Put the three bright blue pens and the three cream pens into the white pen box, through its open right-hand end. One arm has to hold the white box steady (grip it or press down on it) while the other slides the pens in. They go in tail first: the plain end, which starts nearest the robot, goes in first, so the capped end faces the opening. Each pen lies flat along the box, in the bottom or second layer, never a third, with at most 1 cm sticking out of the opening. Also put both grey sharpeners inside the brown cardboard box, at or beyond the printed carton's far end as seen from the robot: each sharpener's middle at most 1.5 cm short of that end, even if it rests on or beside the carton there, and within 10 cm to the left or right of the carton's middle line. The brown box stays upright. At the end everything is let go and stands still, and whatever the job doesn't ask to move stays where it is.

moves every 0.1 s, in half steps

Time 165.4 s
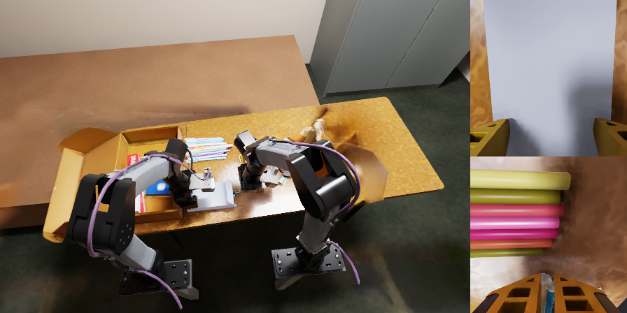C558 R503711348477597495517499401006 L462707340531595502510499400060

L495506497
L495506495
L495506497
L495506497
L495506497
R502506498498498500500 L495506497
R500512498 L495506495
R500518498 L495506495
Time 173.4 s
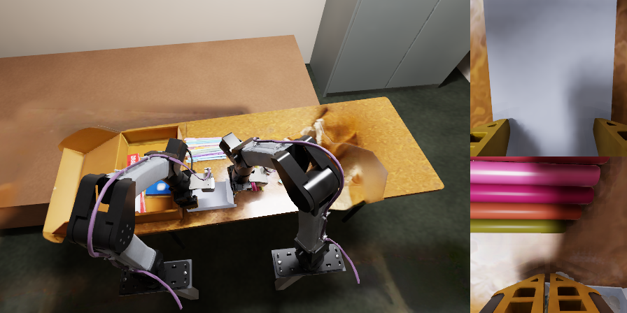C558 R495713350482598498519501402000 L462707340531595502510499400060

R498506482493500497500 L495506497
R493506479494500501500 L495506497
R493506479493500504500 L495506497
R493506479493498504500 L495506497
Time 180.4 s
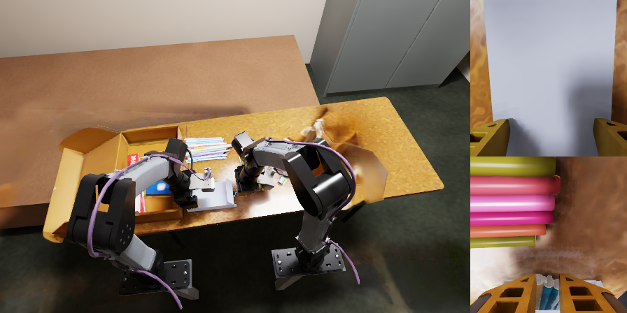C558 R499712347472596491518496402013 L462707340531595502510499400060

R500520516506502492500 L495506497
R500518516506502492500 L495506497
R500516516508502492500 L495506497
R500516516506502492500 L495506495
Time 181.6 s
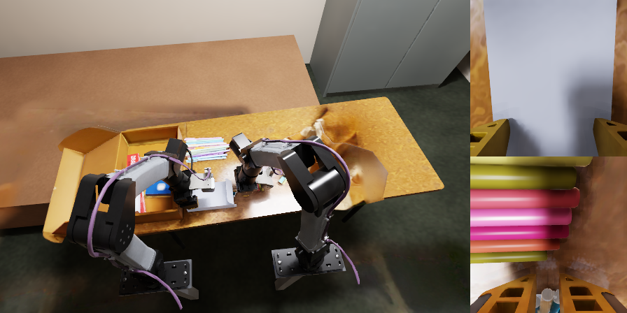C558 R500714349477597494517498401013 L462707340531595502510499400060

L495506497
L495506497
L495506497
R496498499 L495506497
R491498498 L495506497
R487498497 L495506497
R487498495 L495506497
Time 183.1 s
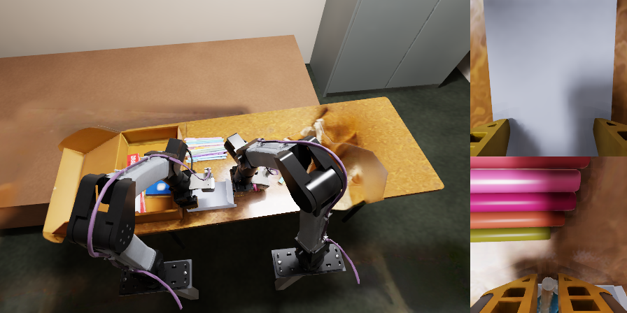C558 R496714348476597494517498401010 L462707340531595502510499400060

R502500500500500500493 L495506497
R502500498500500500494 L495506497
R502500498500500500495 L495506497
R502500500500500500495 L495506497
R502500498500500500495 L495506497
R502500498500500500504 L495506497
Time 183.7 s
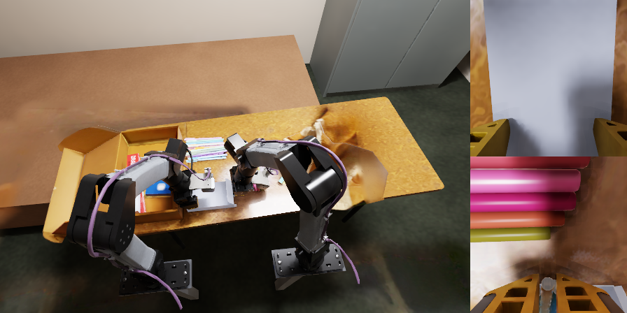C558 R496714348476597494517498401008 L462707340531595502510499400060

L495506497
L495506495
L495506497
L495506497
L495506497
L495506497
L495506497
L495506497
L495506497
L495506497
L495506497
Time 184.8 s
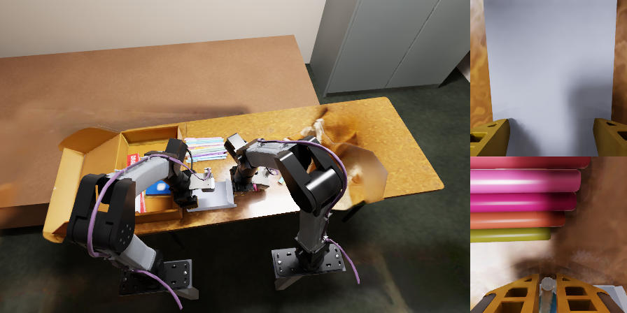C558 R496714348476597494517498401008 L462707340531595502510499400060

L495506497
L495506497
L495506497
L495506497
R506498499 L495506497
R512498499 L495506497
R516496500 L495506497
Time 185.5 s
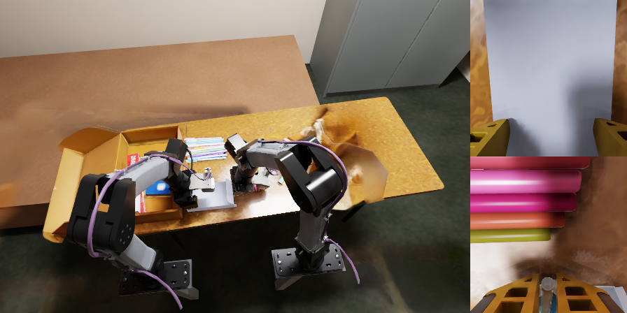C558 R496714348476597495517499401008 L462707340531595502510499400060

R520492499 L495506497
R518488500499498496500 L495506497
R516482500499496494500 L495506497
R512482506499498494500 L495506497
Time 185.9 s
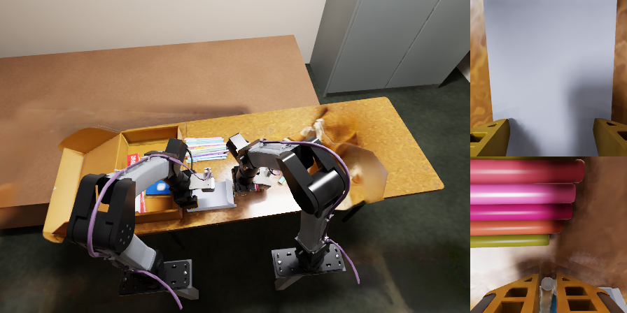C558 R497713348476597495517499401008 L462707340531595502510499400060

R507482513499498494500 L495506497
R502482518 L495506497
R499486525499500496500 L495506495
R499490523 L495506497
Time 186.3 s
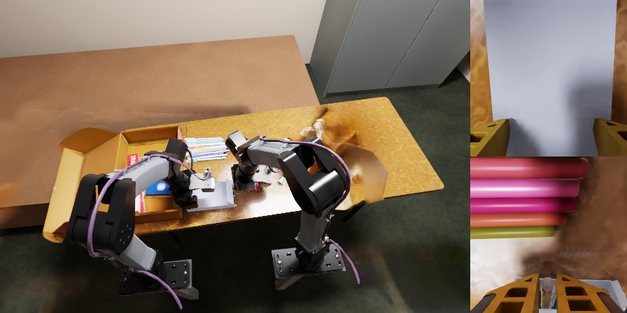C558 R497711350477597495517499401008 L462707340531595502510499400060

R496498519 L495506497
R491504512 L495506497
R491504512 L495506497
R488504511 L495506497
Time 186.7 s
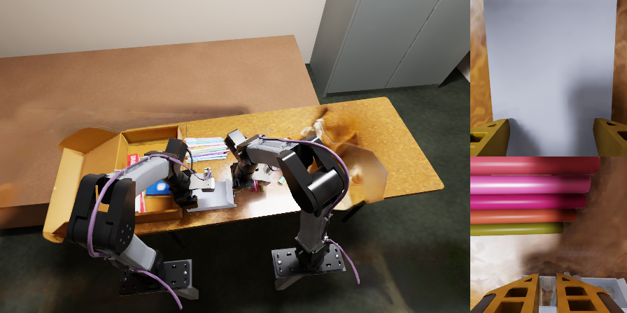C558 R497711351477597496517500401008 L462707340531595502510499400060

R484502510 L495506497
R486504509 L495506497
R488504509 L495506497
R494504510 L495506497
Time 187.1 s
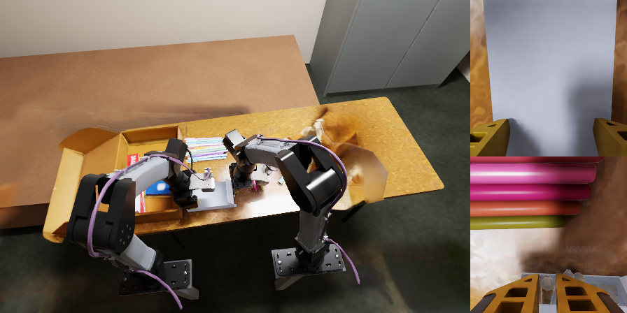C558 R496711350478597496517499401008 L462707340531595502510499400060

R494502510 L495506497
R494502510 L495506497
R494502510 L495506497
R495502507 L495506497
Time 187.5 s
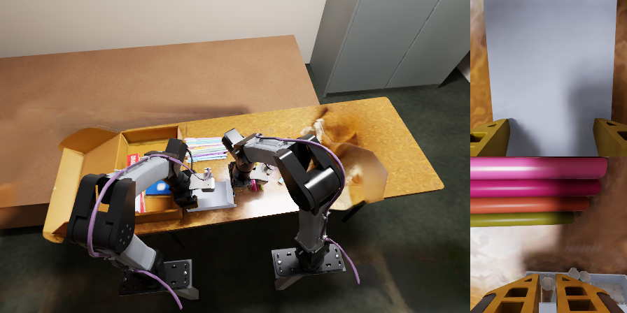C558 R495711352478597496517499401008 L462707340531595502510499400060

L495506497
L495506497
R502502498 L495506497
L495506497
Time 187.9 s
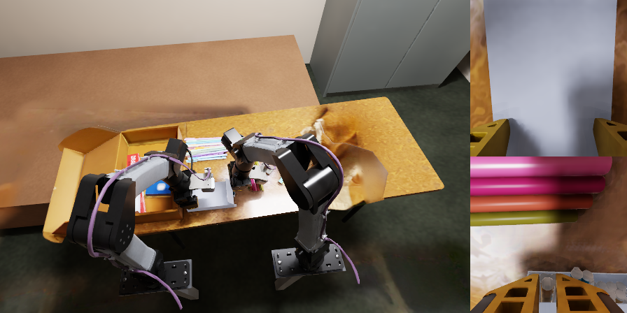C558 R495711352478597495516499401008 L462707340531595502510499400060

L495506497
L495506497
L495506495
L495506497
L495506497
L495506497
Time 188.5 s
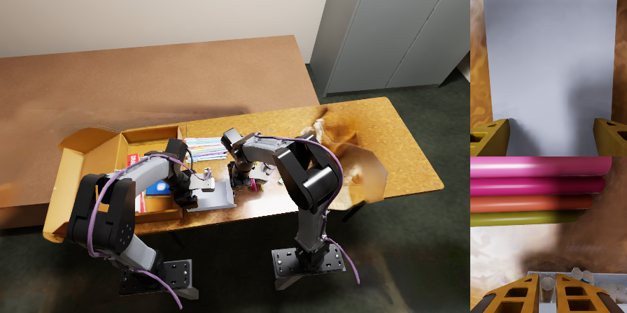C558 R495711352478598495516499401008 L462707340531595502510499400060

L495506497
L495506497
L495506497
L495506497
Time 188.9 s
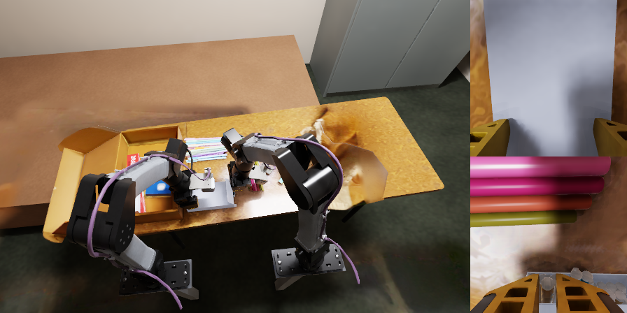C558 R495711352479598495516499401008 L462707340531595502510499400060

L495506497
L495506497
L495506497
L495506497
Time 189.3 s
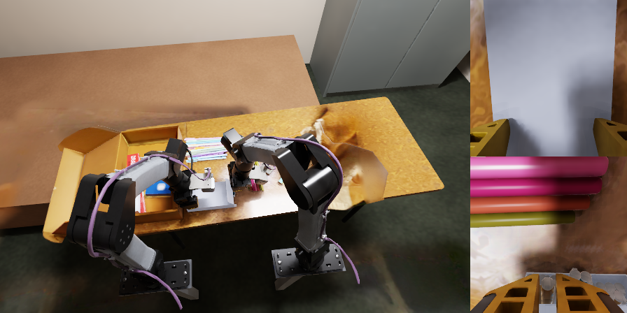C558 R495712352479598495516498401008 L462707340531595502510499400060

L495506497
L495506497
L495506497
L495506497
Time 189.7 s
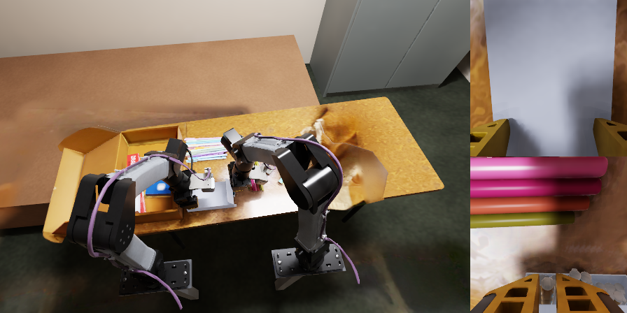C558 R495712352479598495516498401008 L462707340531595502510499400060

L495506497
L495506497
L495506497
L495506497
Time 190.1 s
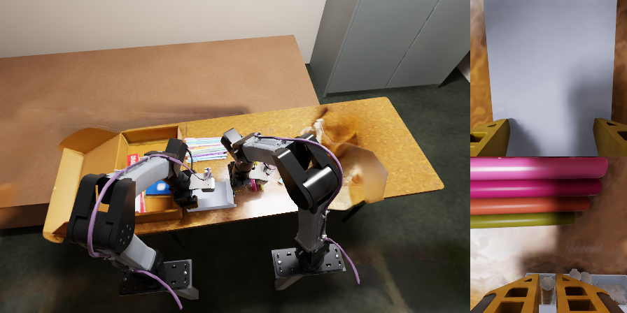C558 R495712352479598495516498401008 L462707340531595502510499400060

L495506497
L495506497
L495506497
L495506497
